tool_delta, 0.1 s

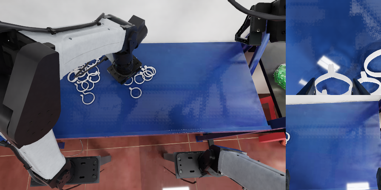R 265 252 232, -2 89 45, 100 1 2, 98. L -45 527 261, 1 100 0, 74 0 67, 42. Camera 556, 3 94 35, 100 -3 0

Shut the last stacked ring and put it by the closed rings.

R500500500 L501499500500500500513
